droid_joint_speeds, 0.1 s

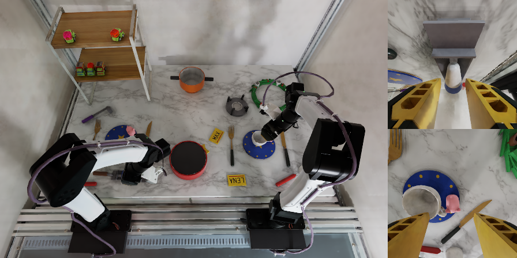R joints -9 100 69 -52 -6 -48, 333 -346 72, 13 9 -99, 62 -78 1, 71. L joints -43 95 46 -62 -23 47, 163 234 35, 4 50 -86, -100 9 1, 37. Camera -109 -6 850, 50 -1 -86, -1 -100 1

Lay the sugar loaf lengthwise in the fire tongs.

[-0.18, -0.21, -0.05, -0.35, 0.35, -0.30, 0.05, -0.07, -0.19, 0.22, -0.39, 0.04, -0.07, 0.40]
